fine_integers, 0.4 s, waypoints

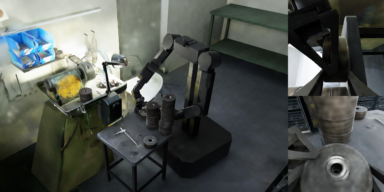R 329 -103 36, 12 92 -36, 99 -13 -1, 97. L 291 -77 30, 87 -49 -2, -2 2 -100, 41. Camera 1242 1261 1332, -45 -69 -56, -83 55 0
32863,-10315,3586,-15946,-13832,-10802,9692,29089,-7657,3005,-9239,15997,-15603,4058

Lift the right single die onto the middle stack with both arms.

33379,-9873,11492,-15393,-13822,-11480,7530,29375,-9128,11254,-9175,15321,-16415,2521
